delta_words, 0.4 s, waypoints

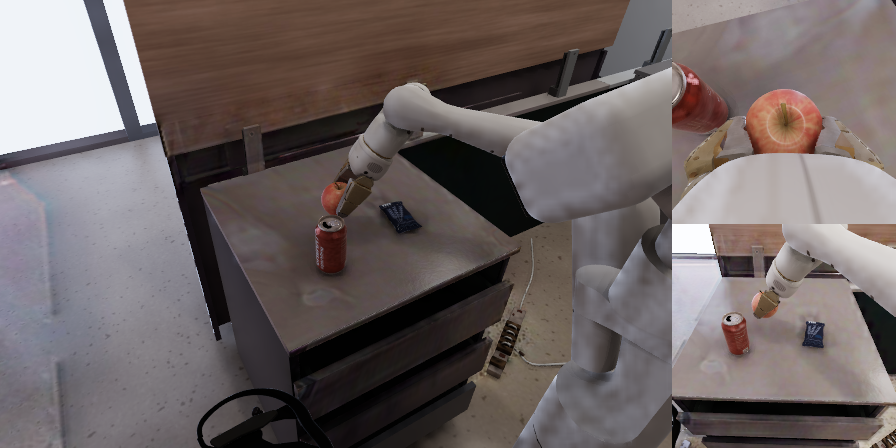R 7 578 815, -56 83 -1, -13 -8 99, 76. Camera 676, 0 63 78, 100 0 0

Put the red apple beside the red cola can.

R right 44 down 33 near 10 ccw 2 close 41
